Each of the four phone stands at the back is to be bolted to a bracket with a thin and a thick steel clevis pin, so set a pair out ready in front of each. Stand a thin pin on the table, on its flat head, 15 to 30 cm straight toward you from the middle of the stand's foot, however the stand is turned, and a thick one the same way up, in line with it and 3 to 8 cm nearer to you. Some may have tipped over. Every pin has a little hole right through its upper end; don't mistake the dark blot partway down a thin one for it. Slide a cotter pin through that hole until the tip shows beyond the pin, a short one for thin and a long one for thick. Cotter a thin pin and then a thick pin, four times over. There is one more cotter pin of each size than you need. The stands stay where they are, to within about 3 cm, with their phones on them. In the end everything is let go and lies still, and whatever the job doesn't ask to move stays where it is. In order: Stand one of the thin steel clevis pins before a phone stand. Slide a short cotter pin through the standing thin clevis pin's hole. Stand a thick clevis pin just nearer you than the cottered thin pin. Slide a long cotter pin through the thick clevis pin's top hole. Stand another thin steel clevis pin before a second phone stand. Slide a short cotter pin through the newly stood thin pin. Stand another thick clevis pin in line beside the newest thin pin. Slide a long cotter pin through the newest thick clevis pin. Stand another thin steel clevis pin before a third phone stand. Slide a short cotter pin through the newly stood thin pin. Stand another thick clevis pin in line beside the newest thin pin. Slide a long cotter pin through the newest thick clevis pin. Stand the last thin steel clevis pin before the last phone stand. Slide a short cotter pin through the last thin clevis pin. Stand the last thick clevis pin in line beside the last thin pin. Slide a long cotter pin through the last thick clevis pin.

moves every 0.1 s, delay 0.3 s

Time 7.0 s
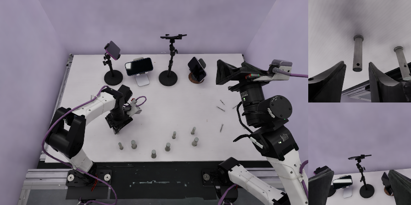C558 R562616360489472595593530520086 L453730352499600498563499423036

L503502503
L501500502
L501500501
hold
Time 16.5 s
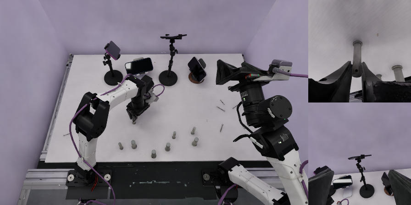C558 R562616360489472595593530520086 L476731367499600499571500430013

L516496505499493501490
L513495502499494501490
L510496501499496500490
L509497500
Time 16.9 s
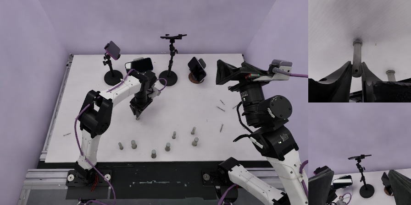C558 R562616360489472595593530520086 L480730373500600501577500436013

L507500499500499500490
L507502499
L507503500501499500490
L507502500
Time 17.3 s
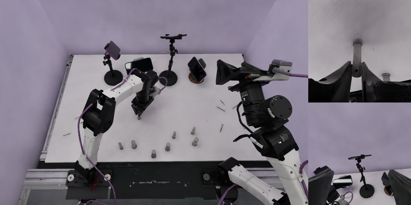C558 R562616360489472595593530520086 L482731374499600500580500440013

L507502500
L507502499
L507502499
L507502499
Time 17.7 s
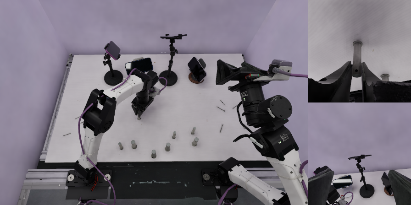C558 R562616360489472595593530520086 L482731374499600499581500442013

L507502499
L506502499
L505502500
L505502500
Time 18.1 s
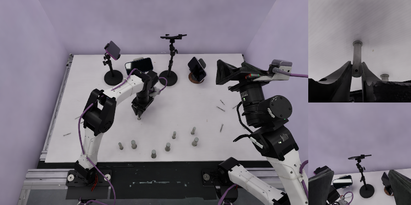C558 R562616360489472595593530520086 L482731374498600500581501442013

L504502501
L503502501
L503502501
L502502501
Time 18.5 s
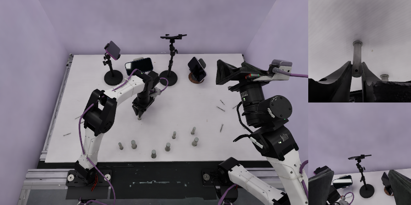C558 R562616360489472595593530520086 L482731373498600500581502441013

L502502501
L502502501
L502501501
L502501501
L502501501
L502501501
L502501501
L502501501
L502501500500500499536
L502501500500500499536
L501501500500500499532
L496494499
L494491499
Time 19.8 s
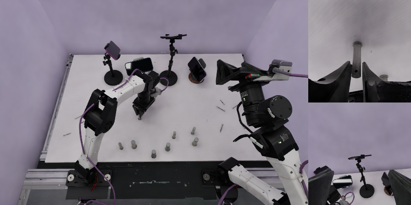C558 R562616360489472595593530520086 L484732374499600500581501441031

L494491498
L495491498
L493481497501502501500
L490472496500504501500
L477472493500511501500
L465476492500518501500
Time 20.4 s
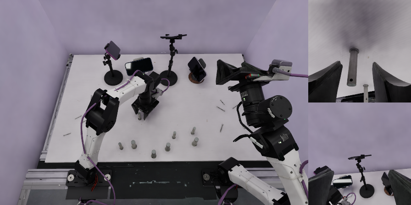C558 R562616360489472595593530520086 L485734374500600500581500441048

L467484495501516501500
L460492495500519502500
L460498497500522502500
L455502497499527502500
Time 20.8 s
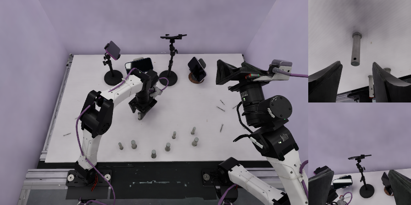C558 R562616360489472595593530520086 L480726371501600500575500434048

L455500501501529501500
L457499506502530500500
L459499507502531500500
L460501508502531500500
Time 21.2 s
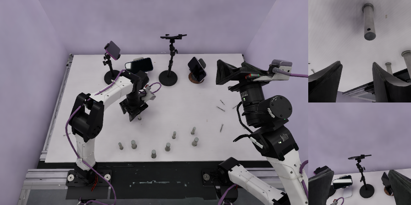C558 R562616360489472595593530520086 L468725368499600497562499422048

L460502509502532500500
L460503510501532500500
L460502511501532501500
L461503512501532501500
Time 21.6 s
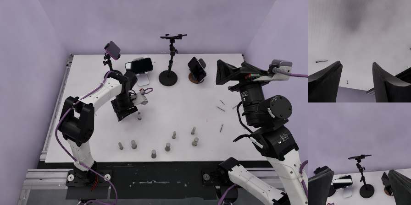C558 R562616360489472595593530520086 L456724368500600498541499409048

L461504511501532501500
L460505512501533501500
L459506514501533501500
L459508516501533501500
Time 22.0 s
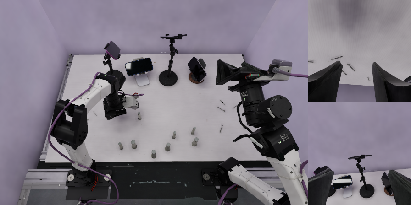C558 R562616360489472595593530520086 L445724370500600499516499401048

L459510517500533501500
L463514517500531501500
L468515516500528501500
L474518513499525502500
